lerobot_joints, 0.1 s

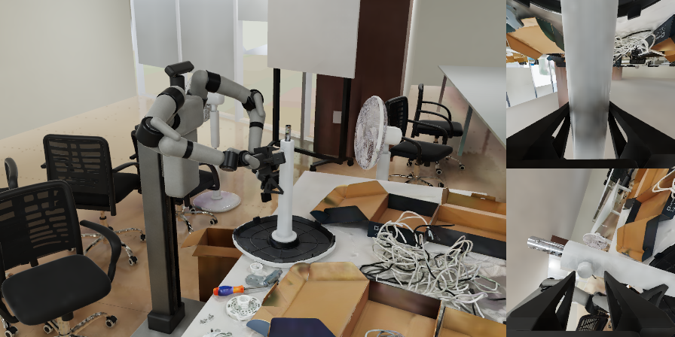R joints -49 70 -66 -119 126 13 -29, 429 -35 404, 42 91 -1, 29 -15 -94, 46. L joints -65 34 -113 -97 -115 41 -42, 450 8 247, 88 -42 -24, 43 90 0, 52. Camera 914 -1655 968, -32 88 -34, 94 34 0
{"right_j1.pos": -49.4, "right_j2.pos": 70.3, "right_j3.pos": -66.0, "right_j4.pos": -119.2, "right_j5.pos": 125.5, "right_j6.pos": 13.0, "right_j7.pos": -28.9, "right_grip.pos": 51, "left_j1.pos": -65.3, "left_j2.pos": 34.3, "left_j3.pos": -113.2, "left_j4.pos": -97.0, "left_j5.pos": -114.7, "left_j6.pos": 41.2, "left_j7.pos": -42.4, "left_grip.pos": 57}

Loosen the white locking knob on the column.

{"right_j1.pos": -49.6, "right_j2.pos": 69.0, "right_j3.pos": -65.4, "right_j4.pos": -119.0, "right_j5.pos": 125.7, "right_j6.pos": 12.5, "right_j7.pos": -28.4, "right_grip.pos": 49, "left_j1.pos": -65.5, "left_j2.pos": 34.4, "left_j3.pos": -113.4, "left_j4.pos": -97.8, "left_j5.pos": -113.6, "left_j6.pos": 40.1, "left_j7.pos": -42.5, "left_grip.pos": 12}
